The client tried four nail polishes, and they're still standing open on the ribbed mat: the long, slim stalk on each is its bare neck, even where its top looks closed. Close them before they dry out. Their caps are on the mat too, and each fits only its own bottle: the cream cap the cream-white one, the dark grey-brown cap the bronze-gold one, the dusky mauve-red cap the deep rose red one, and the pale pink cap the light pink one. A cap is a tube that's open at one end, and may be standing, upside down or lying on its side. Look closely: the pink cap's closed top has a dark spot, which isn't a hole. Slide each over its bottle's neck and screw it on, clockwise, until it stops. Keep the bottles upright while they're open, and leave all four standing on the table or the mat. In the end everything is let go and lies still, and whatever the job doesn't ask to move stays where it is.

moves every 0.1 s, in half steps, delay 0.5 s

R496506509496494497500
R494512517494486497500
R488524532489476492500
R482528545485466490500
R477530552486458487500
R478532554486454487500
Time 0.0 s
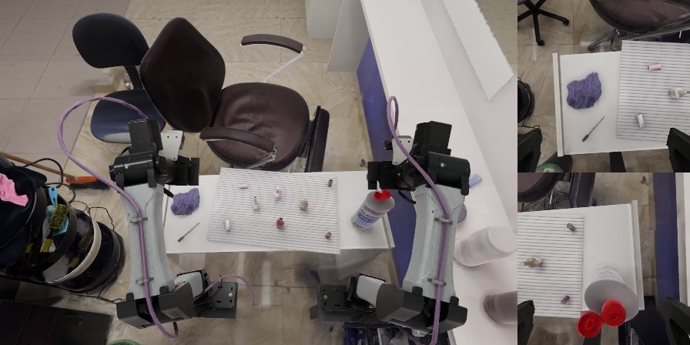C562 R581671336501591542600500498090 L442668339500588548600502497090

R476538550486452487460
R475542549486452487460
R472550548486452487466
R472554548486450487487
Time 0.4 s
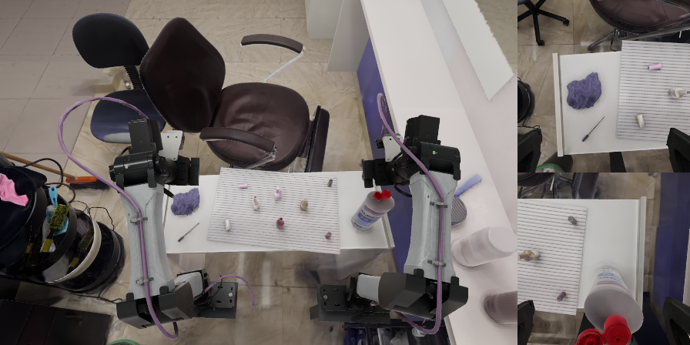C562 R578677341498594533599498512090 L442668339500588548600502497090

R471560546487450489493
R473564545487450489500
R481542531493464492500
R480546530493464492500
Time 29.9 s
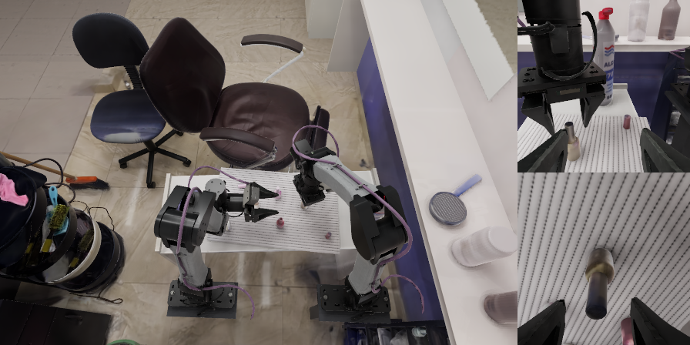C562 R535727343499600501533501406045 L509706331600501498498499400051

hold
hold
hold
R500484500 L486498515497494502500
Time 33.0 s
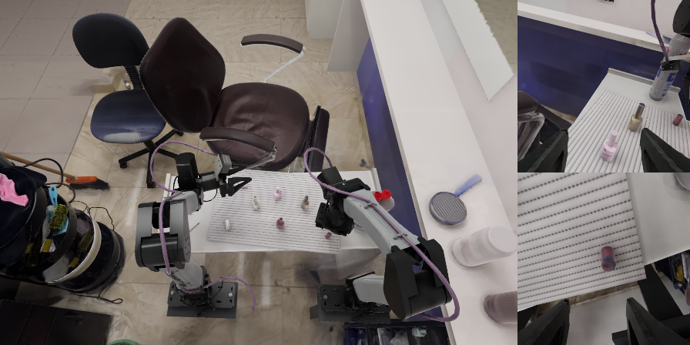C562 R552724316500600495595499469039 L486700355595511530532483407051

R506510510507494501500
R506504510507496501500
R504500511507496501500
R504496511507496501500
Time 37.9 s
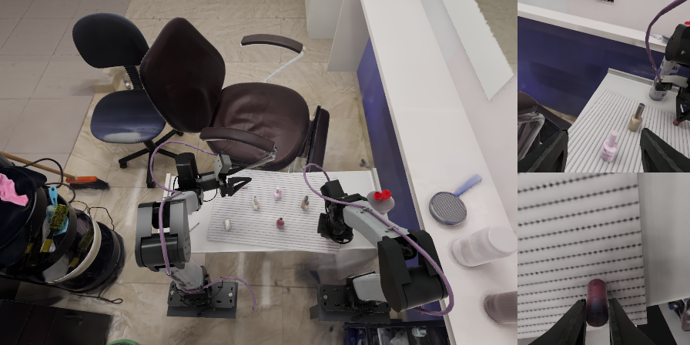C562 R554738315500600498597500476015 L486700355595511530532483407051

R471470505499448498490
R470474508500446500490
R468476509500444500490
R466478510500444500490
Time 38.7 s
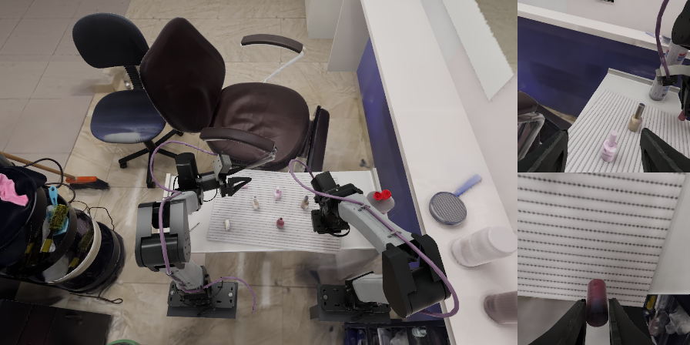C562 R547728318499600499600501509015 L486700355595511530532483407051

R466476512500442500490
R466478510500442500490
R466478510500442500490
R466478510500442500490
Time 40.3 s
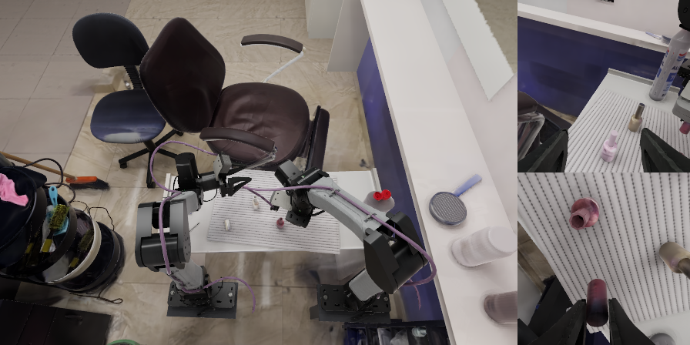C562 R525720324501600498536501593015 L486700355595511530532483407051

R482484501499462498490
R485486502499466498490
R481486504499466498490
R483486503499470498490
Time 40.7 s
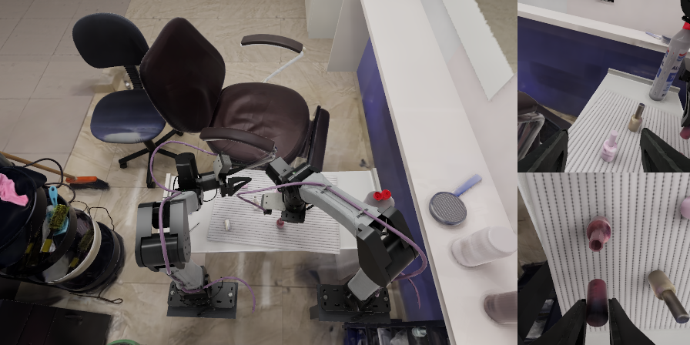C562 R519717325501600499505501600015 L486700355595511530532483407051

R485492502499472498490
R487496501499472498490
R485502502499472498490
R489500501501480497490
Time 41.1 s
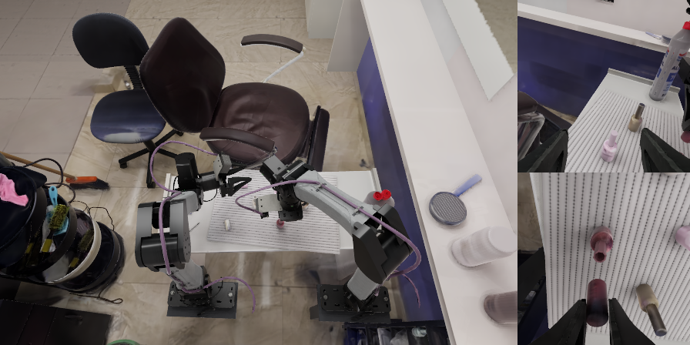C562 R516716326501600499488501599015 L486700355595511530532483407051

R490496503502486499490
R493492504503492501490
R494490506
R494490506
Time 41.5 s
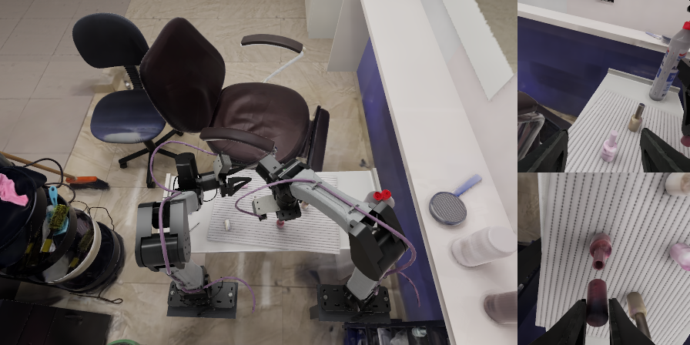C562 R514716326502600498478502597015 L486700355595511530532483407051

R494490506
R496492505
R498496501
hold
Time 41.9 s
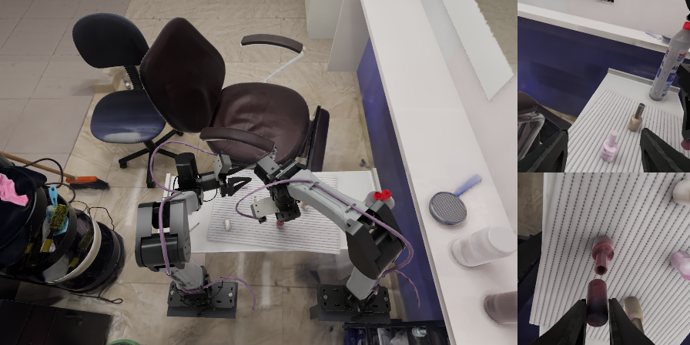C562 R514717326502600498472503596015 L486700355595511530532483407051

hold
hold
R499506498
R496512497
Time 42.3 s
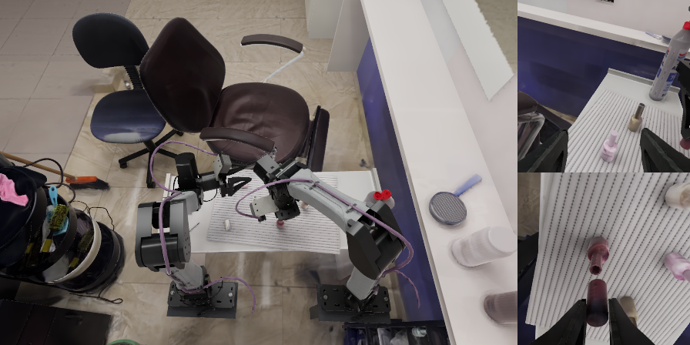C562 R513716327501600499470501596015 L486700355595511530532483407051

R495516496
R494520497
R496518497
R501516497
R503514496
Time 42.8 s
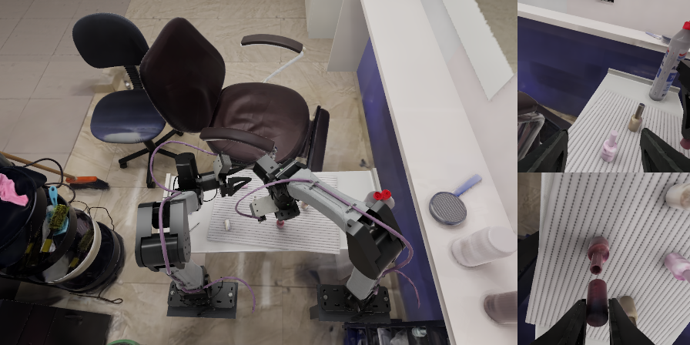C562 R513716326502600499470501595015 L486700355595511530532483407051

R503512496
R504512495
R504512495
R503510496
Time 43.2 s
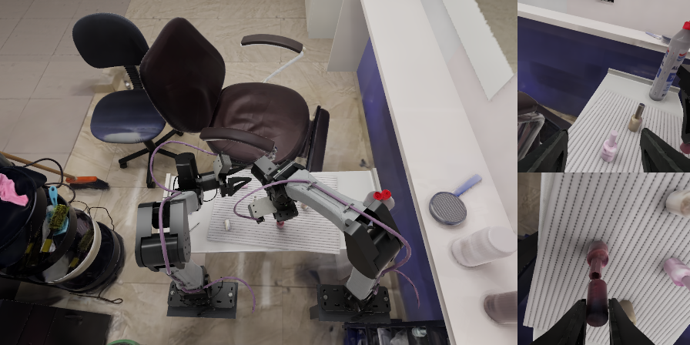C562 R512717326502600499469501595015 L486700355595511530532483407051

R500506500
hold
hold
hold
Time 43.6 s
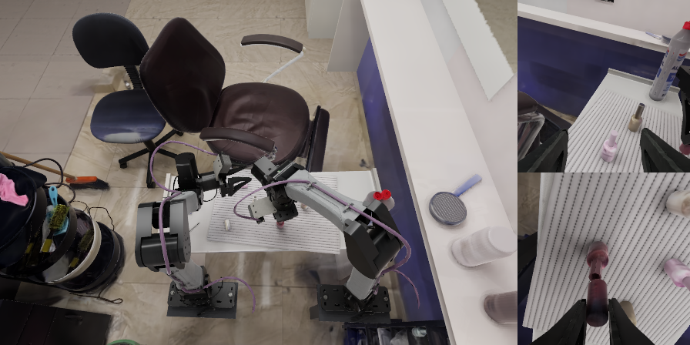C562 R512718326502600499469501595015 L486700355595511530532483407051

hold
hold
hold
R502506499
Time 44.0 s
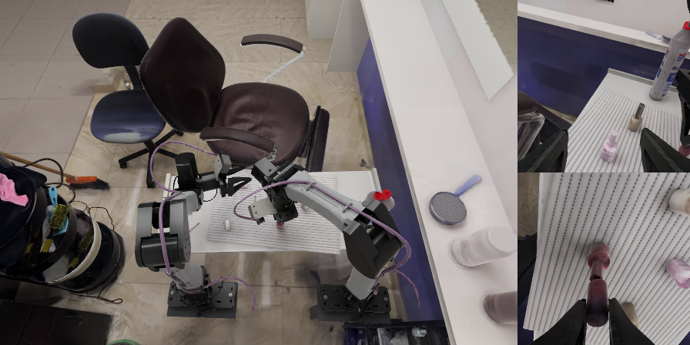C562 R512719326502600499470501595015 L486700355595511530532483407051

R502510499
R500516500
R498516501
R497518504
R497514504
R497514504
R497514504
R497516504
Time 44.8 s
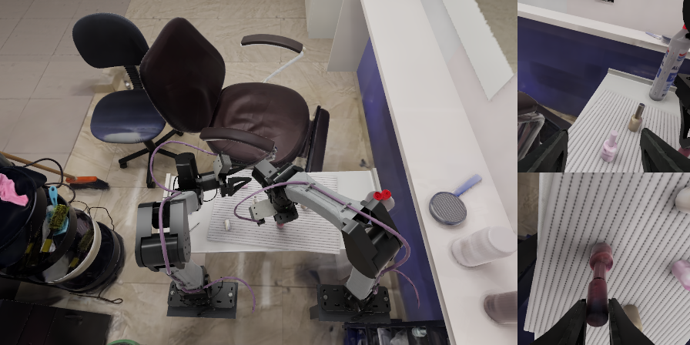C562 R512721325503600498470502595015 L486700355595511530532483407051

R497514504
R497514504
R497514502
R498516501
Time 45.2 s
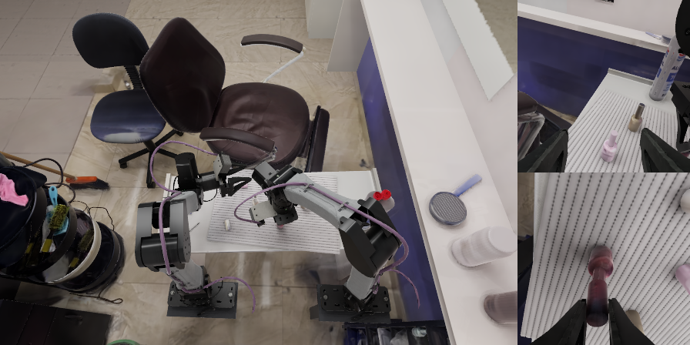C562 R512724325502600498470502595015 L486700355595511530532483407051

R498514501
R498514501
R498514501
R498516501
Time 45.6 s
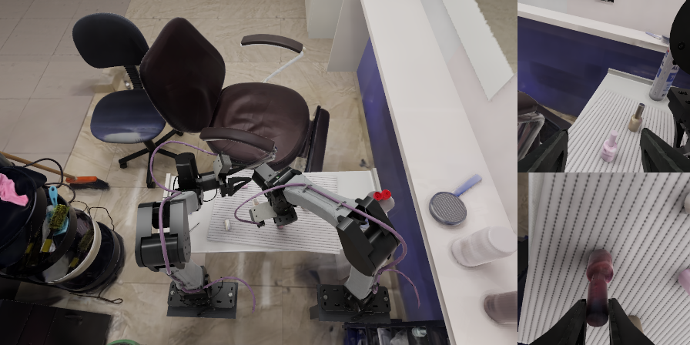C562 R512726326502600499470502595015 L486700355595511530532483407051

R500500500
hold
hold
hold
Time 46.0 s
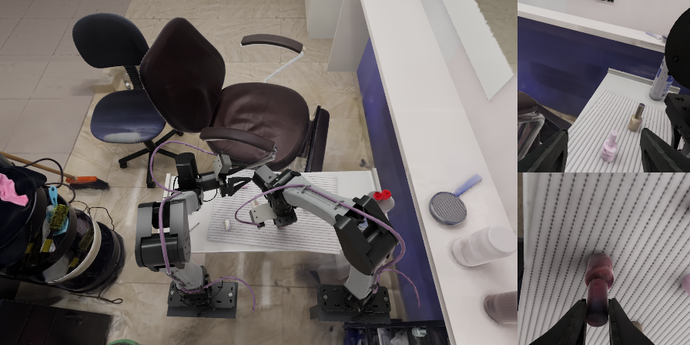C562 R512728326502600499470502595015 L486700355595511530532483407051

R502506499500508500490
R503516496500518500490
R504524495500524500490
R504526495500522500490
R506526494497558499490
R506526494497594499490
R506524494497624499490
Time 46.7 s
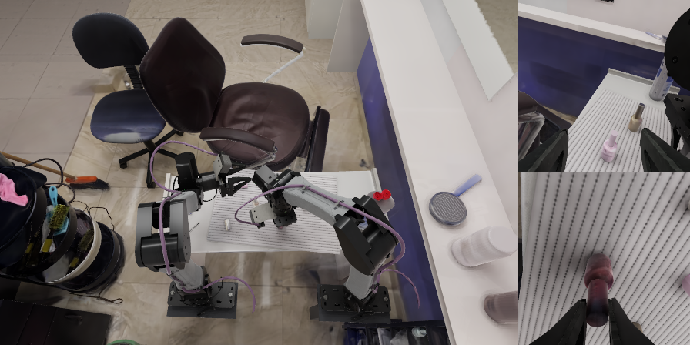C562 R512728326502600499473501596015 L486700355595511530532483407051

R506524494496638500490
R506522494496646500490
R506520494496650500490
R507520496497652499490
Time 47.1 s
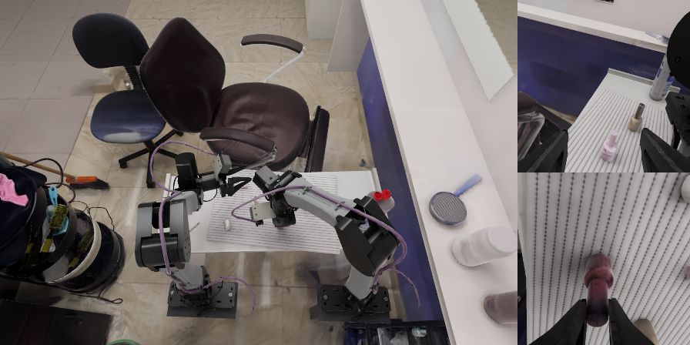C562 R512728326501600500489500599015 L486700355595511530532483407051

R506518494496654497490
R506518494496656497490
R506518494497656499490
R506516494496656500490
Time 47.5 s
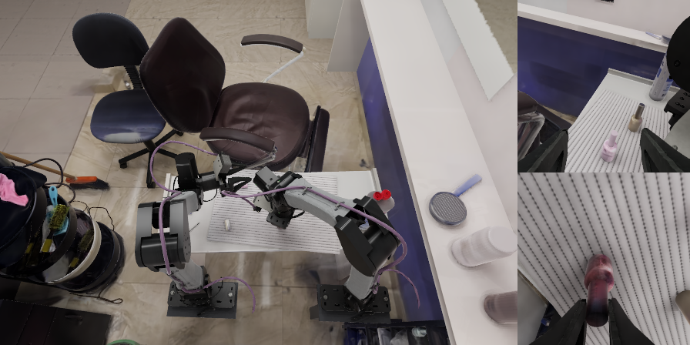C562 R513729326500600500558500581015 L486700355595511530532483407051

R506516494496656500490
R506516494496656500490
R504516495497658499490
R504518495497658499490
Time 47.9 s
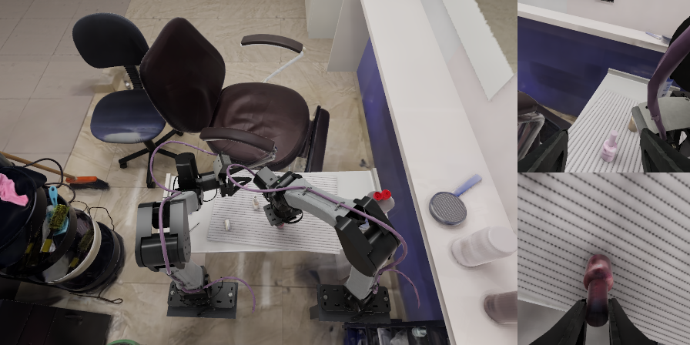C562 R513729326500600500598500522015 L486700355595511530532483407051

R503518496497656499490
R501518497498614501490
R501518497498572501490
R500520500500538500490
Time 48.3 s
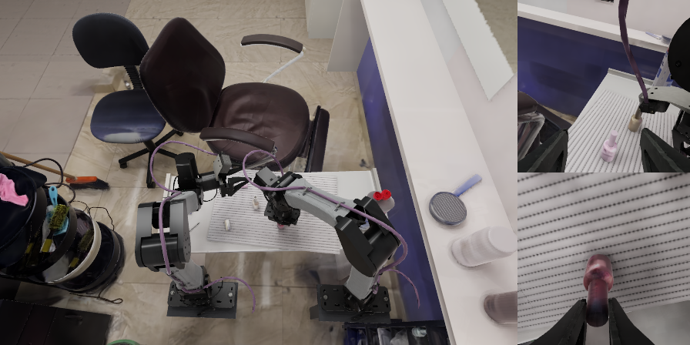C562 R514729325500600500587500451015 L486700355595511530532483407051

R500520500500520500490
R500500500500500500490
R500500500500500500490
R500498500
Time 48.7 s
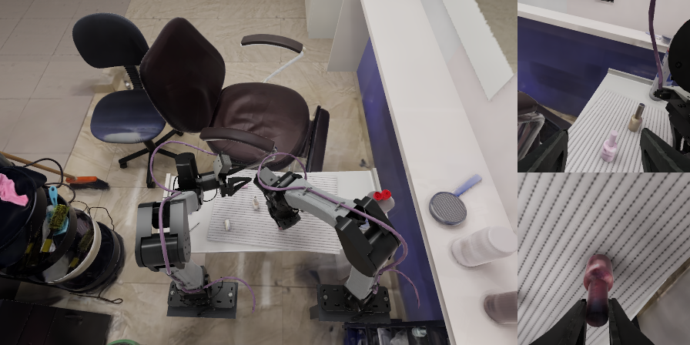C562 R515729324500600499544499410015 L486700355595511530532483407051

hold
hold
hold
hold
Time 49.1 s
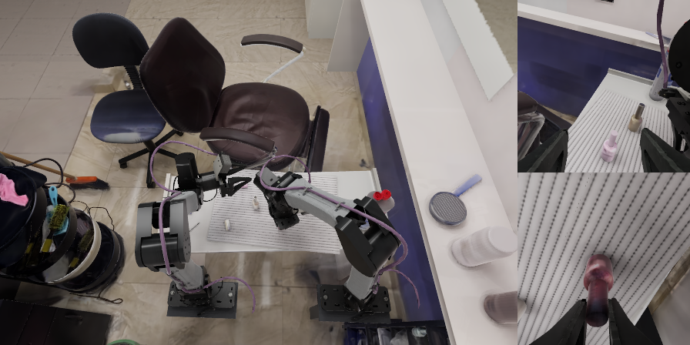C562 R514729324500600499538500408015 L486700355595511530532483407051

hold
R499482503 L508502486504502500500
R497466504 L517504472506504499500
R497436506501492502490 L529508449510510497500
R494410515501484502490 L540508432513514495500
R496416514503484501490 L537502443513514495500
R501412513503478501490 L537498440516514496500
R508410509499472498490 L538494437520514495500
R509414511499472498490 L538498437518514495500
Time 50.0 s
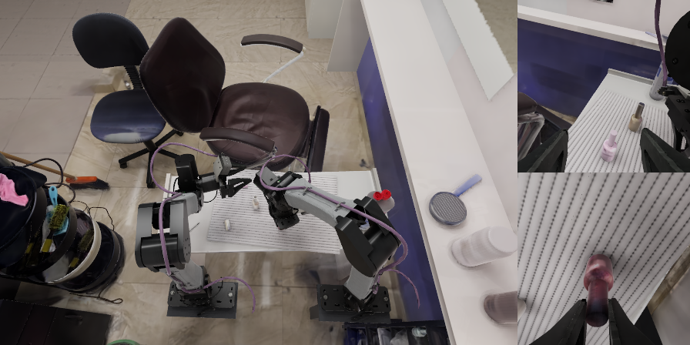C562 R514727324500600499538499408015 L487701352595510530531485406051

R506412515500470500490 L537496440518514495500
R511426512497468495490 L533496449516512496500
R510432510497468495490 L530504451511510496500
R511448508497474495490 L522506462507508496500
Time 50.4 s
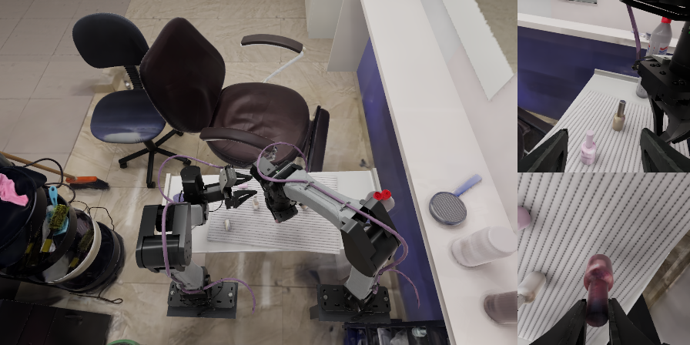C562 R512716327499600500547500412015 L492703343597506524525490404051

R515456503497478495490 L513506479
R516460505497482495490 L508502491
R512462509498484497490 L505504493
R509464508499486498490 L505508493
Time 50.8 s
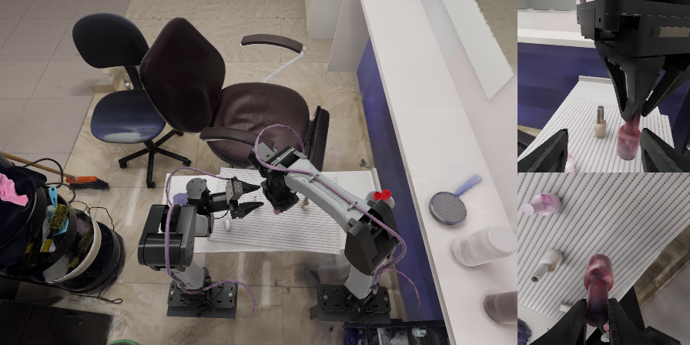C562 R510704331497600501558503419015 L498702334599502517517498401051

R508468507499486498490 L505512493494500501500
R508470507499488498490 L505512493494500501500
R508470507500488500490 L504512495494500501500
R509470508500490500490 L502508499
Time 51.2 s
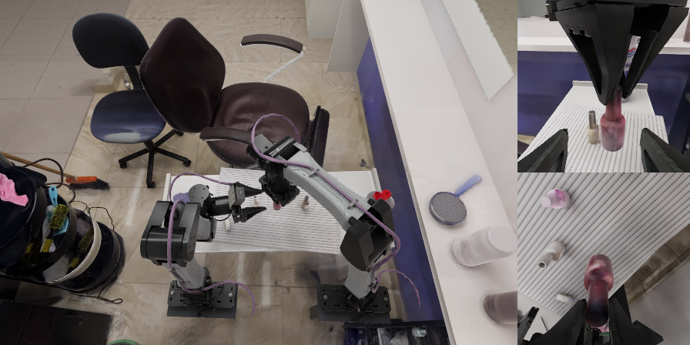C562 R510699332498600500565501424015 L499702332599501515515501401051

R508474507502492499490 L501506502
R507480505502494499490 L500506500
R508486502
R507488505
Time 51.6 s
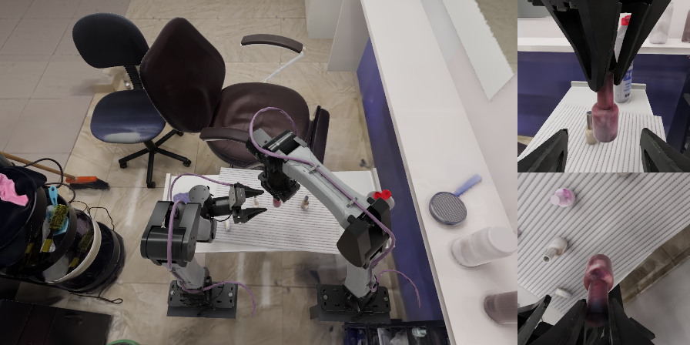C562 R510695333499600499569500428015 L499702331599501514514500401051

R506488506
R506488506
R506488506
R506492503
